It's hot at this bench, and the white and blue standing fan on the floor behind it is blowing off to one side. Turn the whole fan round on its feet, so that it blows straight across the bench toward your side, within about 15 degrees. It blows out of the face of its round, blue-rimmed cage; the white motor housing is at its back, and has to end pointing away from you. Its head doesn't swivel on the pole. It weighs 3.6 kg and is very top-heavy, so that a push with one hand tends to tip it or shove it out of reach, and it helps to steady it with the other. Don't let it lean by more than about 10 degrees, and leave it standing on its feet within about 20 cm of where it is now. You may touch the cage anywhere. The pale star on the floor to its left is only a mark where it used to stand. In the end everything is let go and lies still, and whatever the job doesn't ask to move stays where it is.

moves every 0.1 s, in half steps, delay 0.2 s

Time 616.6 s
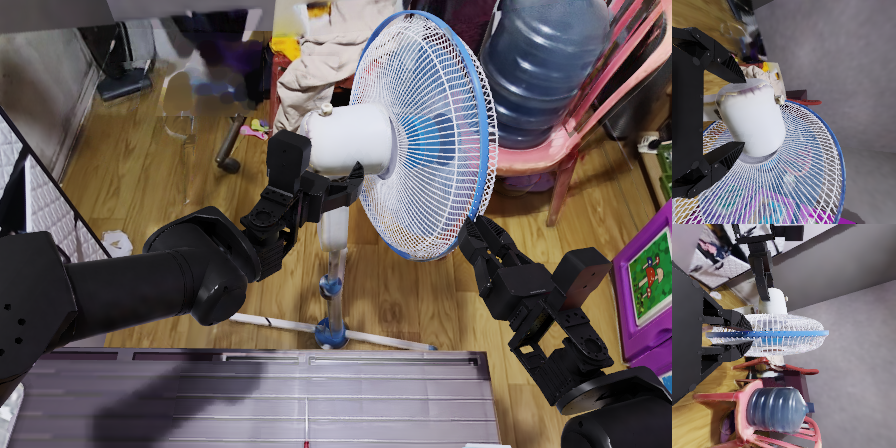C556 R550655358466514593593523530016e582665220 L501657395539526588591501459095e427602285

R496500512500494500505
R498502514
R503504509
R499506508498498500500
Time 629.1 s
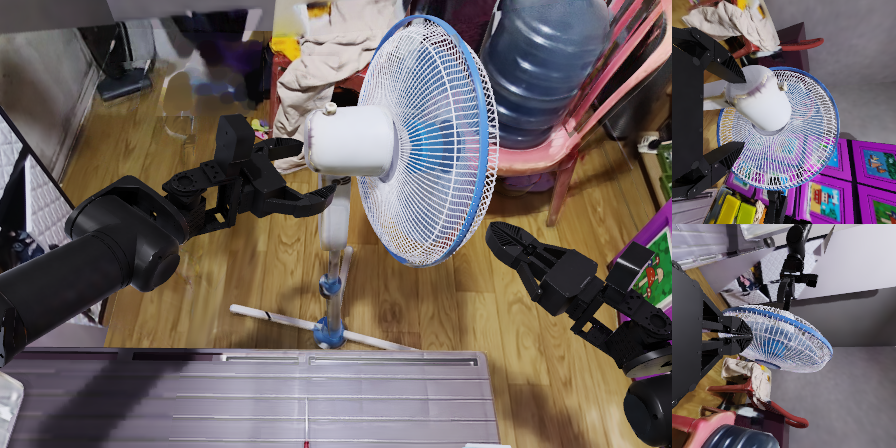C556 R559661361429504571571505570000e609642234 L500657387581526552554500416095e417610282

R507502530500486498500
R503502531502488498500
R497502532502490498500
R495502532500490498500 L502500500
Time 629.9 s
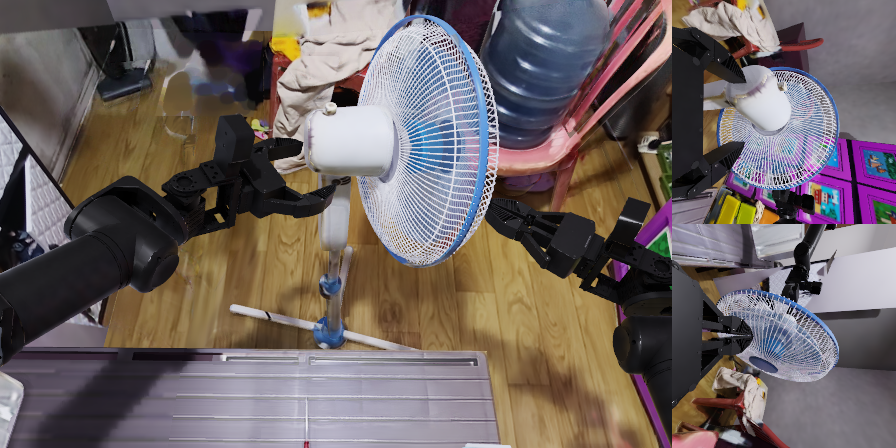C556 R560662372417506556556500583000e597640254 L500657387581526553555500416095e417610282

R472498487 L506502501
R473498481 L504502503
R475500478 L502502502
R470498475 L502502502
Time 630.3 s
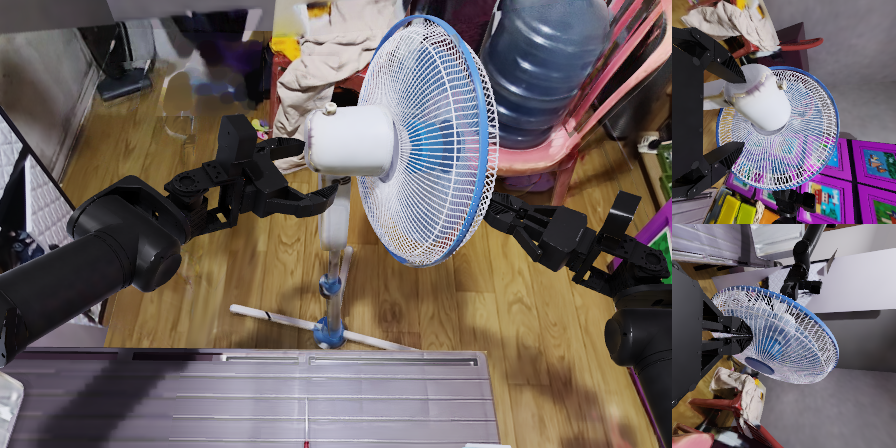C556 R557661373418506557557500582000e596640255 L500657387581526553554500416095e418610282

R466500472500498502500 L501500504
R468498470 L503500505500502500500
R472498475 L504502501
R469498477 L506502499
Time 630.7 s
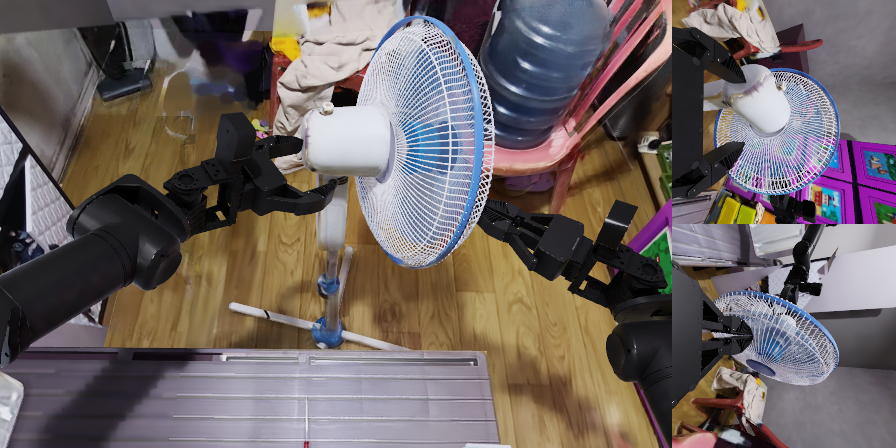C556 R555662369419506558559500581000e599641250 L499657388581526553555501416095e419610282

R466498474 L506502499
R466498474e502514478 L506502499
R464498474500496500500e502516476 L508502499
R462496471 L510502500498504498500
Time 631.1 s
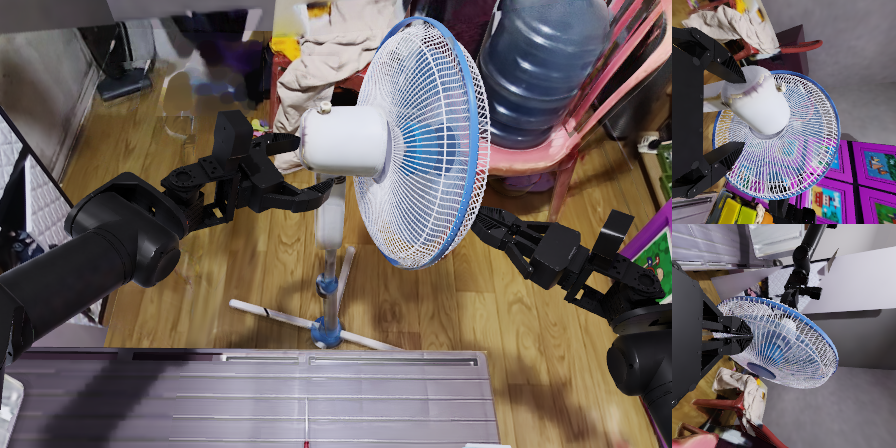C556 R553662366419506559559500581000e602642246 L498657389580526553555501417095e419611282

R464496472 L511502498
R500500500500500500500 L500500500500500500500
R500500500 L500500500
hold
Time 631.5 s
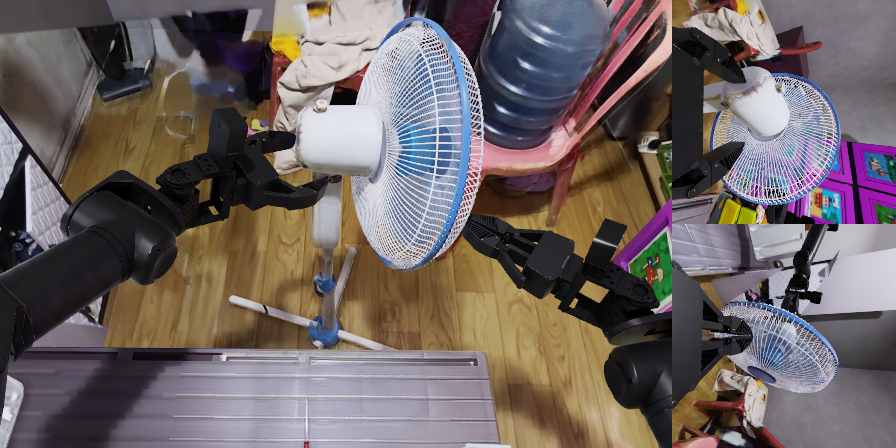C556 R550662363420507559559500581000e603644242 L497657391580526554555501417095e420611282

R493502493
hold
hold
hold
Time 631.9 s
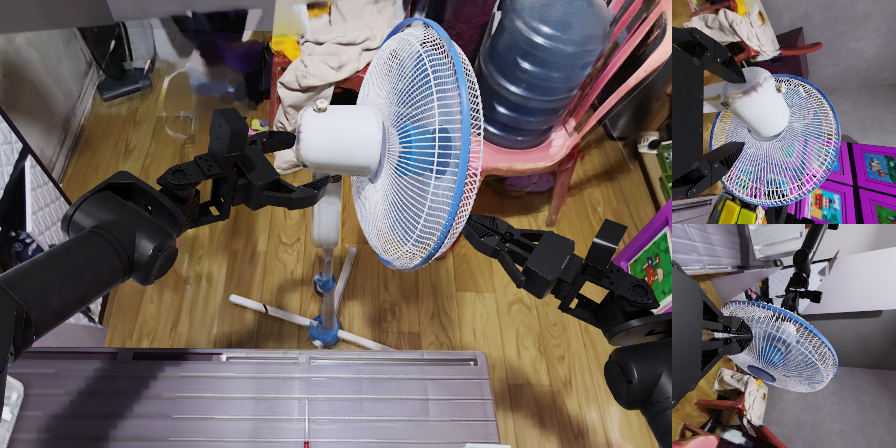C556 R550662363420507560560500580000e603644242 L497657391580526554556501417095e420611282

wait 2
R503506509500498500500
R507514517
R509514518
R503516519500498500500
R498518522 L502502500
R494520525
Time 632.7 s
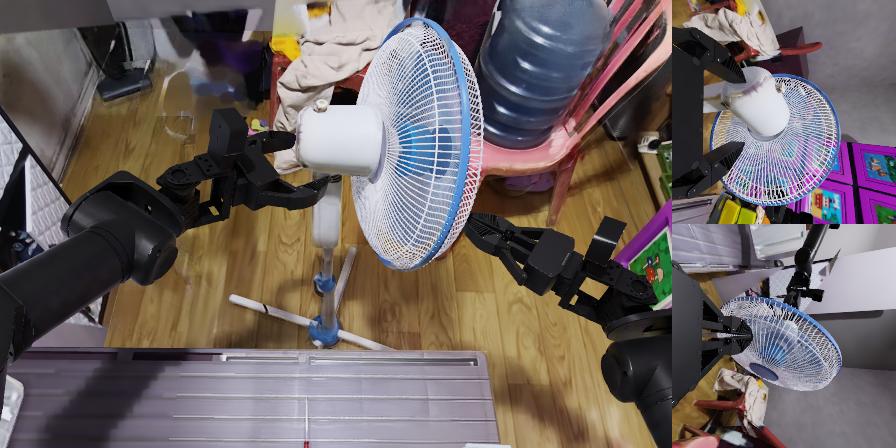C556 R552664365419507559559500581000e600644245 L497657390580526554556501417095e420611282

R496520524500498502500 L502502500498500498500
R495514517
R493514519
R489514520
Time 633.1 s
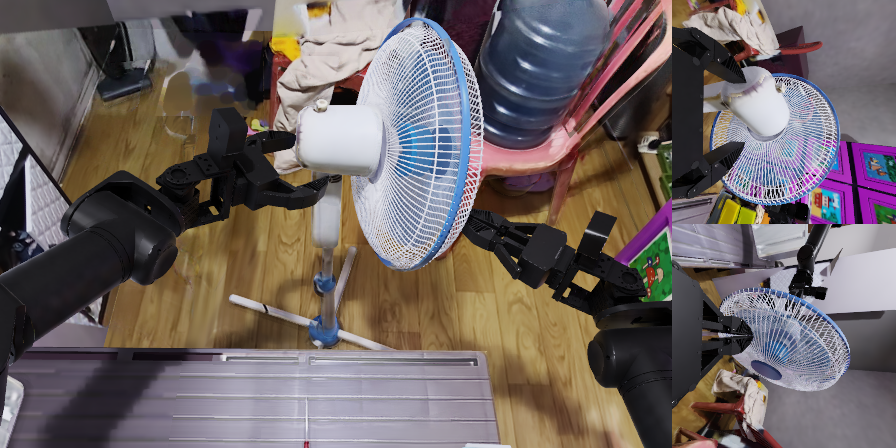C556 R551667369418506557557500582000e595645251 L497657390580526554555501417095e420611282

R484516522500498500500 L502504500
R489512516 L502504500
R488502510 L504500499
R485494504 L508494499
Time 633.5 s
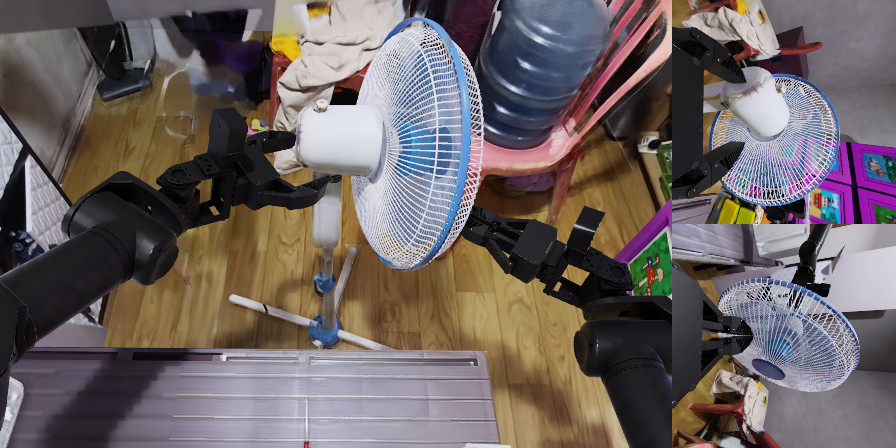C556 R549670373418506557557500582000e589644257 L497657391580526554556500417095e420612282

R480490497 L510492500
R477486494 L510488500
R469482489 L512484502
R466480486504498503500 L514480500500504498500
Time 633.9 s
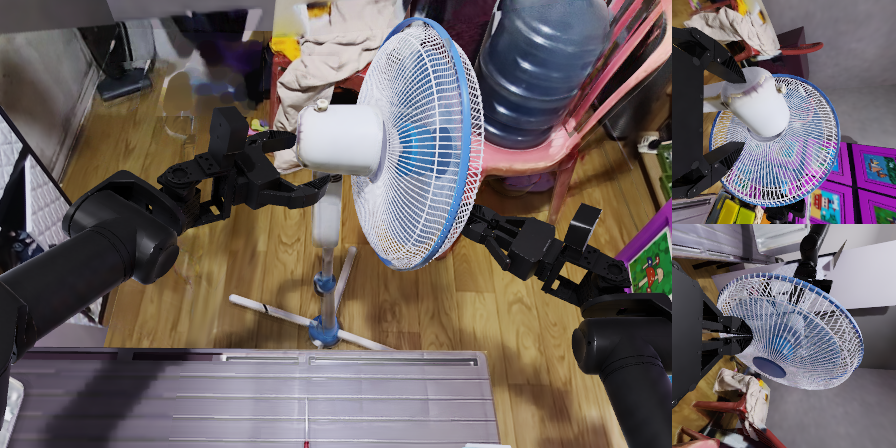C556 R549670374419507558559501581000e589644257 L497657391580526554556500417095e420611283

R461480479 L512480502
R458480475504496503500 L512480502
R454482474504496503500 L512482502
R454482474506496503500 L512482500502506498500
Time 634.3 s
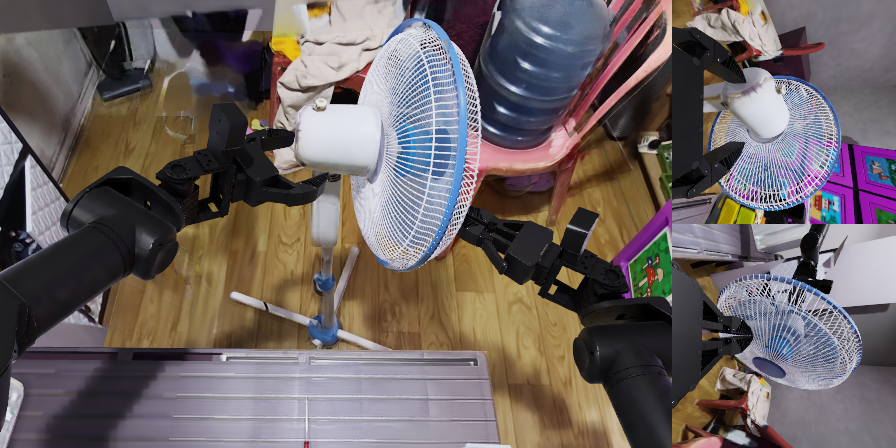C556 R548670372421508561561502579000e592646252 L496657392580528554556499417095e421611283

R452482472506496503500 L512482500502506498500
R450482471 L512484500502504498500
R452484472504496503500 L514484500503506496500
R500500500500500500500 L500500500500500500500
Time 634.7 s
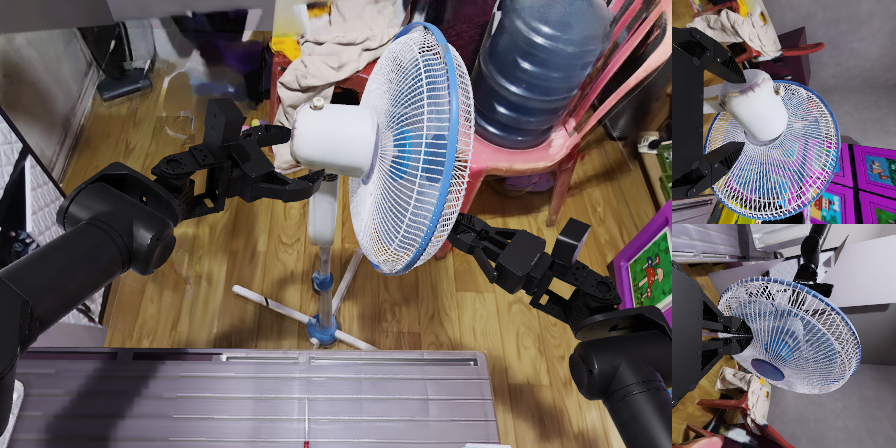C556 R544669369422507563563501578000e595647247 L494656393580528554556500417095e422611283

R500500500 L500500500500500500500
L508502489
R493502495 L510502491
L509502493
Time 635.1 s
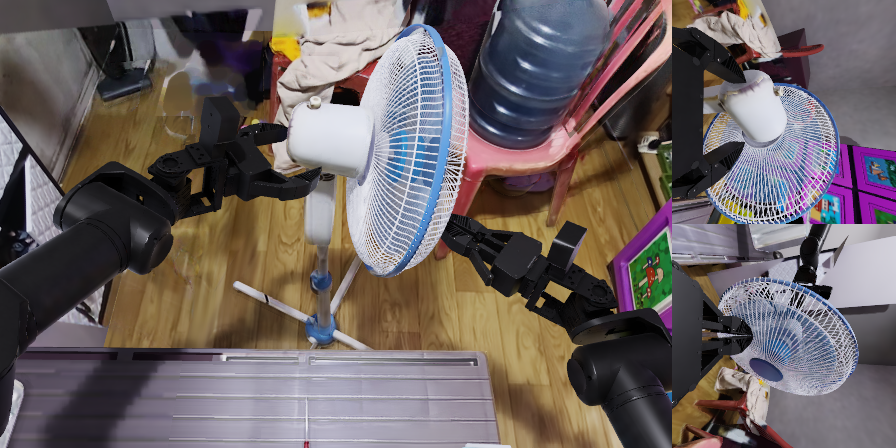C556 R542668367422507563563501578000e596648246 L494656393580527554556500417095e421611283

L509502493
L509502493
R490498496 L507498493
R485494493 L507496495
R474492488500500500500 L505496497
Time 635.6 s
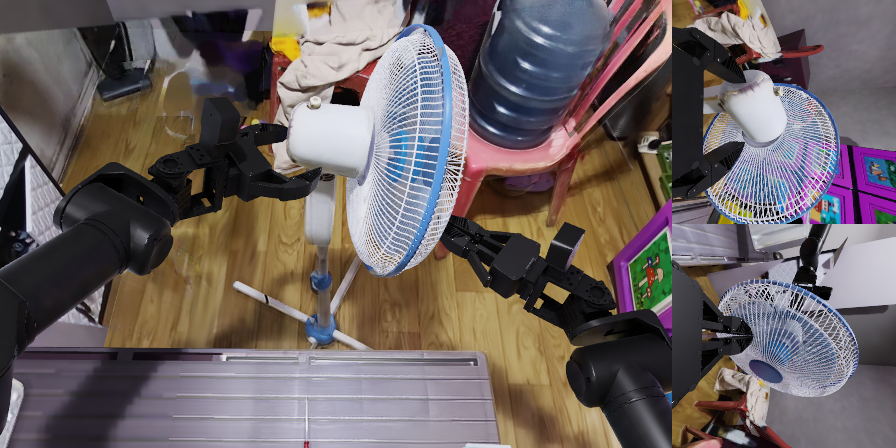C556 R542668367422507563563501578000e596648245 L494656393579527554556500417095e421611283

R464488482 L502494498
R462488482 L502494498
R455488478502496502500 L498494500
R453488478 L496494499500504500500
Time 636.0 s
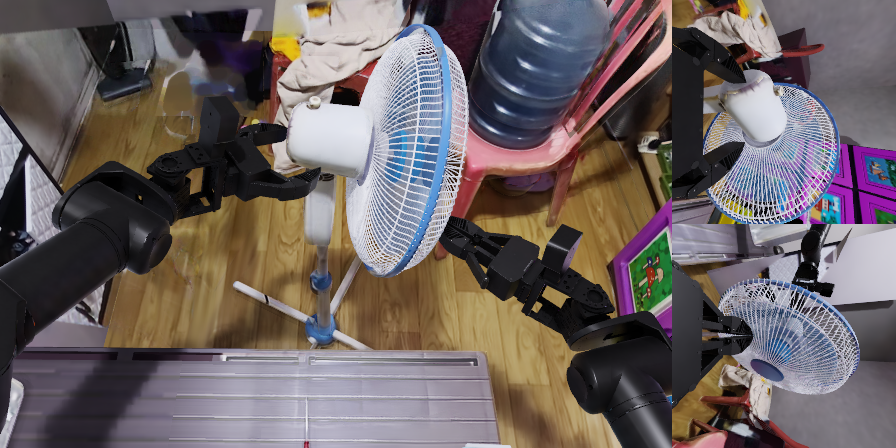C556 R541668366425508565566501575000e598648243 L493656393580528554556500417095e421611283

R448490473504494503500 L494494499
R445490475504494503500 L496494501
R451490478 L498496500500504498500
R447490475502494502500 L498496502
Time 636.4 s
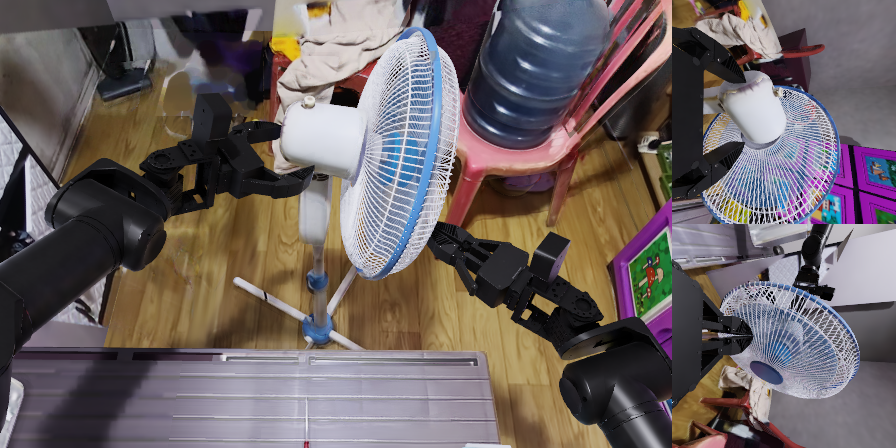C556 R537668364426508567567501574000e599649240 L491655394580528553555500417095e421611283

R448490473 L500496500
R455490478502496502500 L504496499
R457490481 L505496497
R453490478502494502500 L503498496500504498500
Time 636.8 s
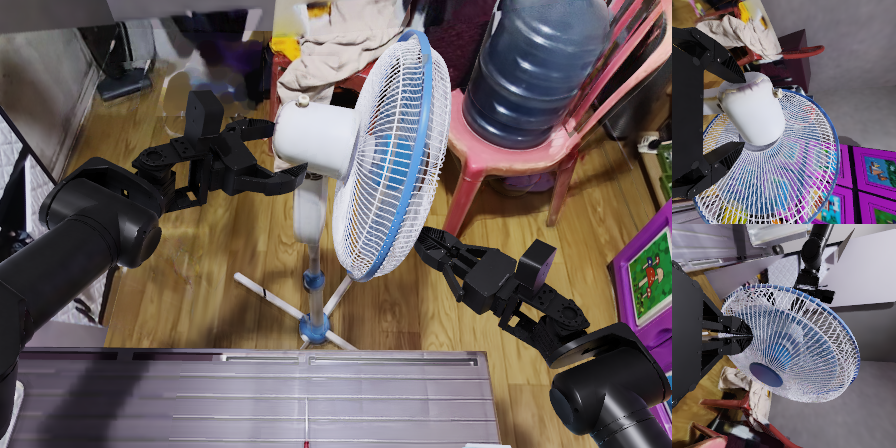C556 R533668362427509567568501574000e599650238 L488655395580528553555500417095e422611283

R453490478502494502500 L505498497
R451490476502494502500 L505498497
R453492476501494504500e487514492 L507498497
R460490483503494505500e487514494 L509498493
